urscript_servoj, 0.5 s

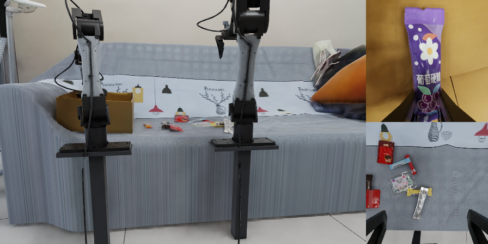R joints -12 77 99 -85 -5 -12, 272 -275 306, 46 -1 -89, 1 -100 2, 98. L joints 13 111 83 -55 4 29, 382 308 63, 14 -5 -99, -27 -96 1, 24. Camera -790 80 226, 97 -14 -18, -14 -99 0
servoj([-0.2167, 1.3355, 1.7193, -1.4754, -0.0877, -0.2163]) # right
rq_move(0) # right
servoj([0.2318, 1.9312, 1.4498, -0.9611, 0.0741, 0.5002]) # left
rq_move(193) # left

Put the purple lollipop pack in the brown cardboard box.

servoj([0.2433, 1.9388, 1.4638, -0.9427, 0.0972, 0.5259]) # left
rq_move(206) # left
